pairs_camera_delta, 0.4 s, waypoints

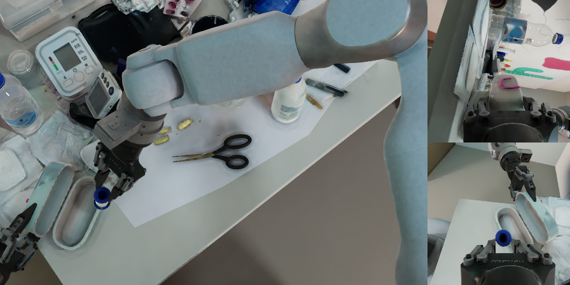R -195 92 1166, -38 62 69, -71 -67 21, 28. L -321 128 1205, 54 -82 21, -16 -35 -92, 62. Camera 1262, 0 -29 -96

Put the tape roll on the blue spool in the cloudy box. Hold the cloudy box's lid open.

R: position x=-47 y=+15 z=-1 rotation rx=-0.2 ry=-1.0 rz=-1.4 grip=-28 | L: position x=+0 y=+0 z=+0 rotation rx=+0.1 ry=-0.1 rz=+0.0 grip=-41
